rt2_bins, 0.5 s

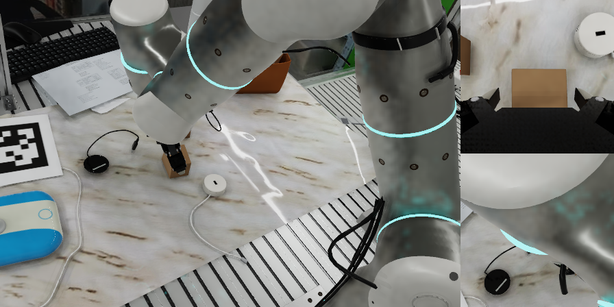R 562 13 34, -7 -37 -93, -98 19 0, 88. Camera -33 464 831, 49 -52 -70, -54 -81 23

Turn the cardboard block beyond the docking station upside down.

0 128 128 128 127 129 128 27
